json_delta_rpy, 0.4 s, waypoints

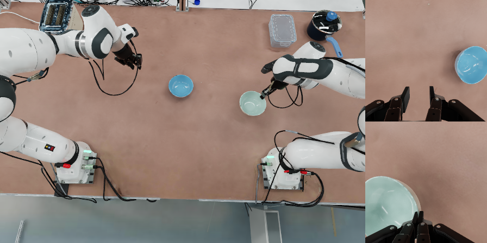R 317 -427 113, -16 25 -95, 56 -77 -30, 4. L 419 225 196, -2 -27 -96, -14 -95 27, 36. Camera -155 -12 1124, 30 0 -95, 3 -100 1

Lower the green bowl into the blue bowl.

{"right": {"position": {"x": 6.7, "y": 16.0, "z": 22.3}, "rotation": {"roll": -0.3, "pitch": 0.9, "yaw": 0.5}, "grip": 0.00}, "left": {"position": {"x": -14.2, "y": 8.4, "z": 4.7}, "rotation": {"roll": -0.9, "pitch": 0.7, "yaw": -0.8}}}
